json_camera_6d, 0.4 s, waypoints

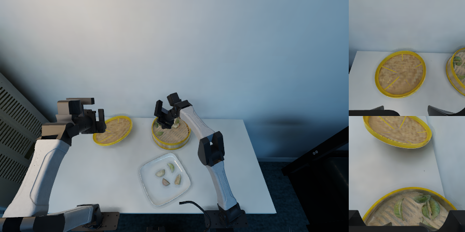R -63 53 945, -68 36 64, 8 -83 55, 46. L -359 54 710, -4 -16 99, 100 -1 4, 74. Camera 893, 3 -63 -77
{"right": {"position": [-0.063, 0.053, 0.945], "rotation": [-0.729, -0.424, -0.537, 0.081, -0.833, 0.547], "gripper": 0.046}, "left": {"position": [-0.359, 0.054, 0.710], "rotation": [-0.007, -0.988, -0.157, 0.999, -0.013, 0.038], "gripper": 0.074}}

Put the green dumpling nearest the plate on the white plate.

{"right": {"position": [-0.056, 0.066, 0.947], "rotation": [-0.737, -0.442, -0.511, 0.065, -0.799, 0.598], "gripper": 0.047}, "left": {"position": [-0.359, 0.055, 0.711], "rotation": [-0.007, -0.988, -0.154, 0.999, -0.014, 0.039], "gripper": 0.074}}
